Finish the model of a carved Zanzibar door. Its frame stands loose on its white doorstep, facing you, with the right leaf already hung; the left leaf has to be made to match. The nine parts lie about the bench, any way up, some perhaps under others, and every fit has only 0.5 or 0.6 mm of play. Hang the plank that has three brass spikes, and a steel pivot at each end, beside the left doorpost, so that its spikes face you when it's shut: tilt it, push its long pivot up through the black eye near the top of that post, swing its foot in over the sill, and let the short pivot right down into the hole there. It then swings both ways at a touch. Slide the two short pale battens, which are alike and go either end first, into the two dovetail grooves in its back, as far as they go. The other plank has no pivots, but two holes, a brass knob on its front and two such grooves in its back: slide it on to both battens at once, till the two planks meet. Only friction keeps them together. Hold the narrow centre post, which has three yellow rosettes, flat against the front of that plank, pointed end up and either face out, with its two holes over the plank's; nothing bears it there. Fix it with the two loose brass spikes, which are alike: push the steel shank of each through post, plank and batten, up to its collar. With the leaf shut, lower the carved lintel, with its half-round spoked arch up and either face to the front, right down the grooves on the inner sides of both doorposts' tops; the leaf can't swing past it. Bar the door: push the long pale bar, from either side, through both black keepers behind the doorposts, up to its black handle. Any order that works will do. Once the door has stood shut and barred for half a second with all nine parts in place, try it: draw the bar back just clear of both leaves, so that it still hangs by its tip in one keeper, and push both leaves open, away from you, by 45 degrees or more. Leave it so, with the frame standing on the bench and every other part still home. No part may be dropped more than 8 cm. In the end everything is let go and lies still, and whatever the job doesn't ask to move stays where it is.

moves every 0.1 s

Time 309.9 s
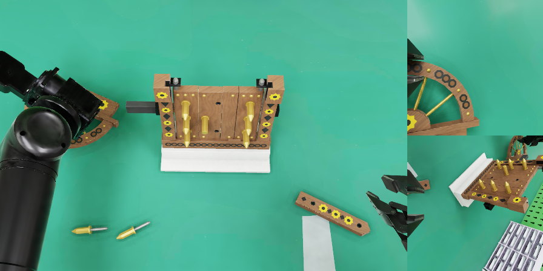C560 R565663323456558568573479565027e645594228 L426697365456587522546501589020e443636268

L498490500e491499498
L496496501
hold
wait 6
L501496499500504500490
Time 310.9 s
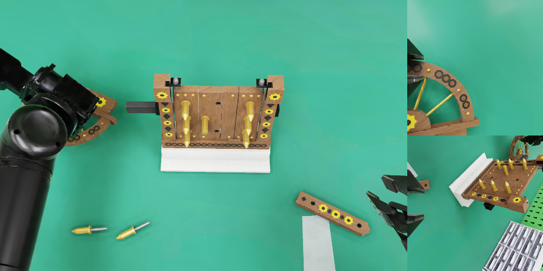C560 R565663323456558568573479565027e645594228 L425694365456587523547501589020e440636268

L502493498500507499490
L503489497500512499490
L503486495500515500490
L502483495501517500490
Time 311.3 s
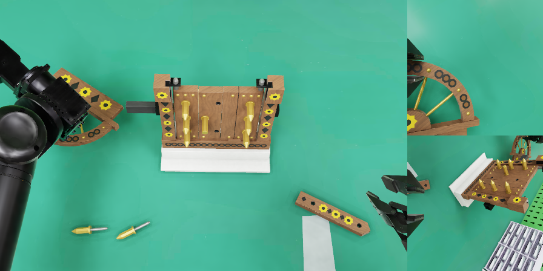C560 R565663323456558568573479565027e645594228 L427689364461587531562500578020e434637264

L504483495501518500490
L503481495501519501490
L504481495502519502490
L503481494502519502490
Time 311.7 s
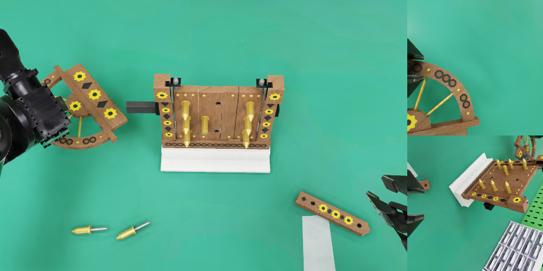C560 R565663323456558568573479565027e645594228 L429681363470586542582500558020e425636260

L505482494502519502490
L503481495503518503490
L504481494503518504490
L504482494503518504490
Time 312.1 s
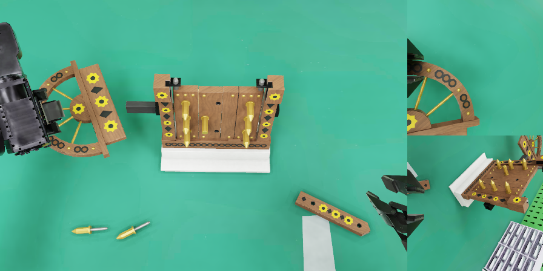C560 R565663323456558568573479565027e645594228 L430674361478583551593502537020e418633257

L505481495504518504490
L504481494504518505490
L504481494504518506490
L504481495505518506490
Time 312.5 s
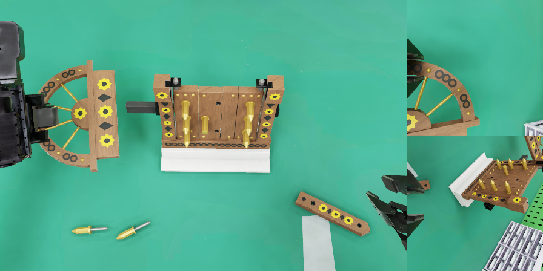C560 R565663323456558568573479565027e645594228 L433665359490578562599507508020e409627254

L504480495506517506490
L503480494506517506490
L505482494506517507490
L504481494507516508490
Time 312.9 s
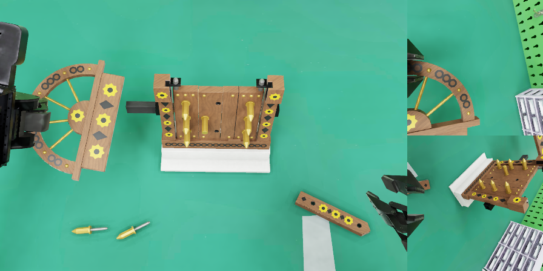C560 R565663323456558568573479565027e645594228 L435657357499571570597517484020e401620249

L506482493507516507490
L505482493508516508490
L504482493508515508490
L505483493508515508490
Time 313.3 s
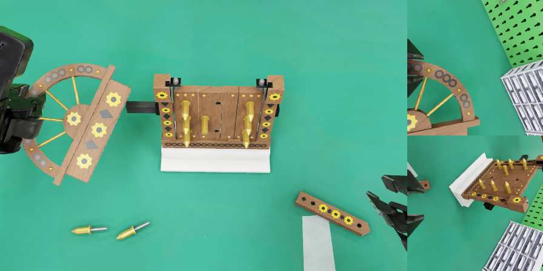C560 R565663323456558568573479565027e645594228 L437648356509563577589530465020e393613244

L505483494508515509490
L503491495504509505490
L501499497
L500502499
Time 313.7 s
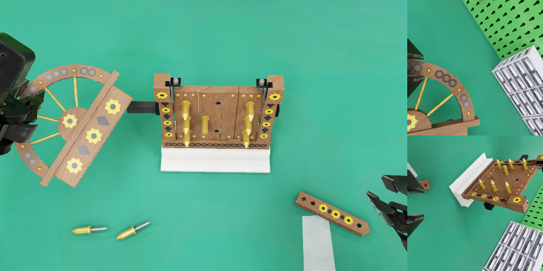C560 R565663323456558568573479565027e645594228 L438645354513559579583538458020e390607240

hold
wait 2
L506492499505505504490
L511484497509511507490
L520483496510514509490
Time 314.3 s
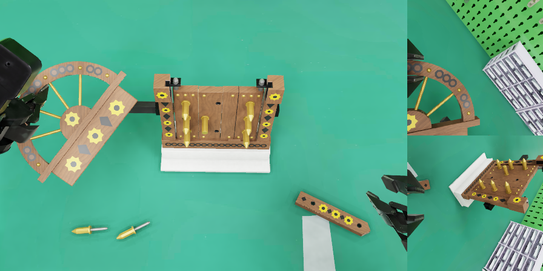C560 R565663323456558568573479565027e645594228 L441640354518553583575547454020e388605238

L525484498510513510490
L533485500509513508490
L535484501510512508490
L526489501507508505490
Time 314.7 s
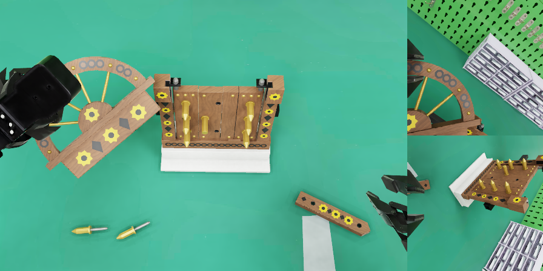C560 R565663323456558568573479565027e645594228 L453634354526545586560562450020e389605240

L527489500507508505490
L529485503510509507490
L527488501507507505490
L526489501507506505490
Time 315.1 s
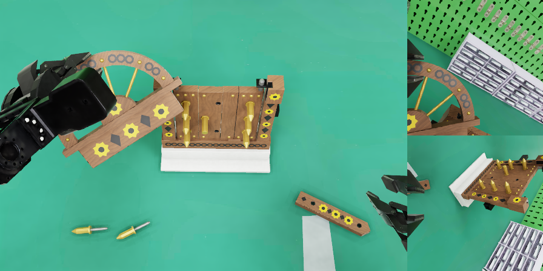C560 R565663323456558568573479565027e645594228 L462630355531538587550571451020e391607243

L530485502510508508490
L526489500508507506490
L526488500508507505490
L530486502510508507490
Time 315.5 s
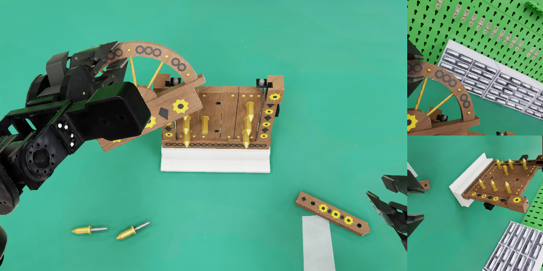C560 R565663323456558568573479565027e645594228 L473624356536529588536583458020e393609248

L526489501508506506490
L526489501509506506490
L530485502511507508490
L525489501508505505490e511507512
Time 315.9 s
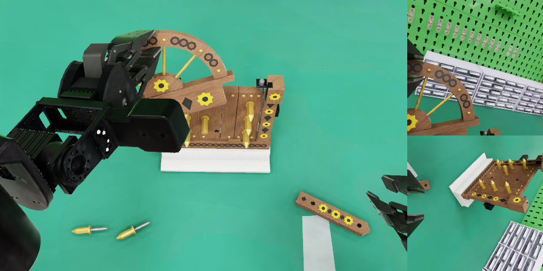C560 R565663323456558568573479565027e645594228 L485619357542521588524591467020e397610253

L524489502509504505490e512507512
L528487503511505508490
L524491502508505506490
L524489502509504506490
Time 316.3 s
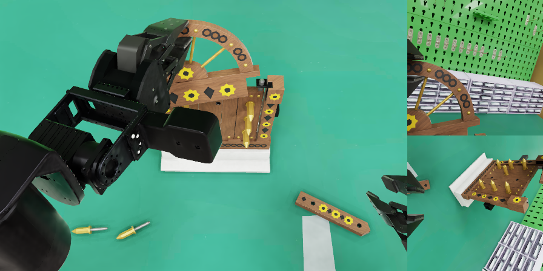C560 R565663323456558568573479565027e645594228 L494614357546513588513597478020e401612258

L524488503511503507490
L525489502509504505490
L519493503507503505490
L516494503507502504490
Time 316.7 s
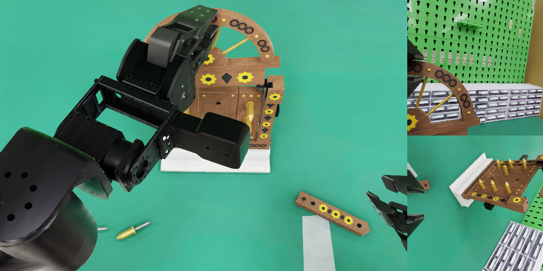C560 R565663323456558568573479565027e645594228 L503610358550506587505599490020e405612263

L514496501506502503490
L511498501505501503490
L506498502503500502490
L504501502502500501490
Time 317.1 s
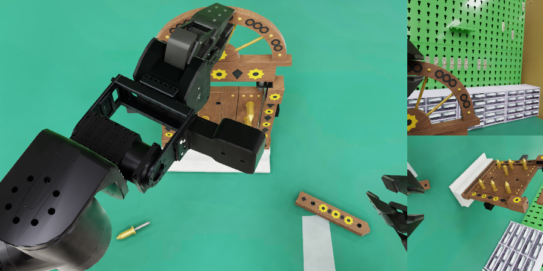C560 R565663323456558568573479565027e645594228 L507610358551503586501600496020e408612266

L503502502502500501490
L505504501503501501490
L504502501
L501505502
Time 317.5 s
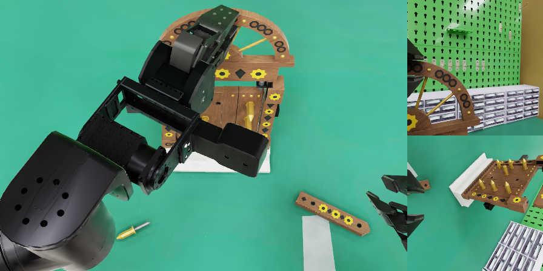C560 R565663323456558568573479565027e645594228 L509611359552501585500600499020e409613266

L499506501
L499504501
hold
hold
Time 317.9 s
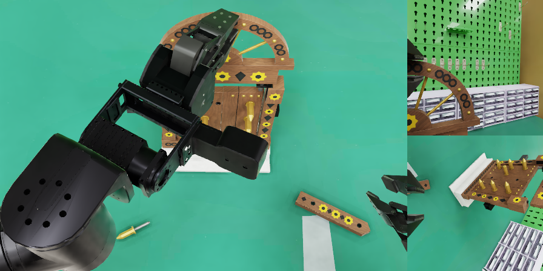C560 R565663323456558568573479565027e645594228 L509612359552501585500600499020e409613266

hold
L499500501
L498501500501499501490
L498502499
L499503498500500502490
hold
